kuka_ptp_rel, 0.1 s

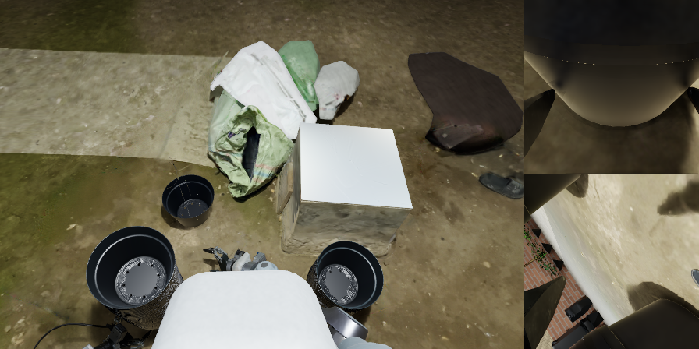R joints -41 84 -24 46 125 -24 1, 476 161 89, 38 79 -47, -55 -22 -81, 101. L joints 82 -67 -55 -48 -6 -37 64, 265 376 62, 71 -54 -45, -61 -80 0, 101. Camera 0 1 1349, 58 -5 -81, -3 -100 4

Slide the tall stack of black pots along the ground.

L: PTP_REL {A1 -0.28, A2 -0.13, A3 0.24, A4 0.00, A5 0.23, A6 -0.13, A7 -0.02}
